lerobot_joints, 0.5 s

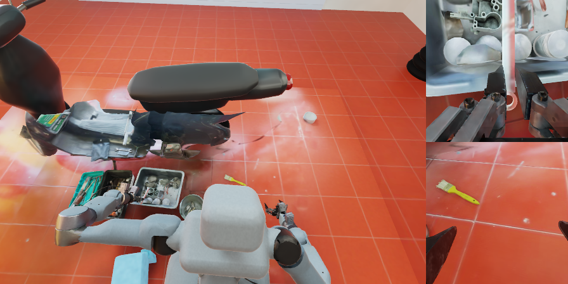R joints -120 49 42 113 33 -2 -8, 303 -334 233, 78 22 -58, 27 -96 0, 101. L joints 28 5 61 -86 -85 16 21, 265 552 186, 27 -19 -94, -9 -98 17, 12. Camera -81 41 1512, 54 4 -84, 7 -100 1
{"right_j1.pos": -119.9, "right_j2.pos": 49.4, "right_j3.pos": 42.5, "right_j4.pos": 113.2, "right_j5.pos": 32.5, "right_j6.pos": -2.4, "right_j7.pos": -7.5, "right_grip.pos": 100, "left_j1.pos": 28.2, "left_j2.pos": 5.1, "left_j3.pos": 60.6, "left_j4.pos": -86.3, "left_j5.pos": -85.4, "left_j6.pos": 15.8, "left_j7.pos": 20.6, "left_grip.pos": 11}

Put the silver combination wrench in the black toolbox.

{"right_j1.pos": -119.9, "right_j2.pos": 49.4, "right_j3.pos": 42.5, "right_j4.pos": 113.2, "right_j5.pos": 32.5, "right_j6.pos": -2.4, "right_j7.pos": -7.5, "right_grip.pos": 100, "left_j1.pos": 29.7, "left_j2.pos": 5.8, "left_j3.pos": 63.1, "left_j4.pos": -78.3, "left_j5.pos": -87.4, "left_j6.pos": 11.1, "left_j7.pos": 24.9, "left_grip.pos": 0}
